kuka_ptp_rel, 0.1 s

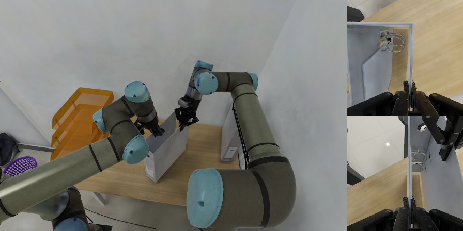R joints 95 -79 73 -65 -76 -324, 461 -66 351, -36 23 -91, 54 84 0, 4. L joints 40 -102 104 -105 -85 -18, 415 55 345, 21 -12 -97, 50 86 0, 4. Camera -62 -56 986, 69 4 -73, 10 -99 4

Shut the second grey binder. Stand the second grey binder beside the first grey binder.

R: PTP_REL {A1 0.27, A2 0.39, A3 -0.53, A4 0.23, A5 -0.17, A6 -0.40}
R: GRIP(0.1)
L: PTP_REL {A1 -0.10, A2 -0.02, A3 -0.04, A4 0.07, A5 0.03, A6 -0.09}
L: GRIP(0.0)
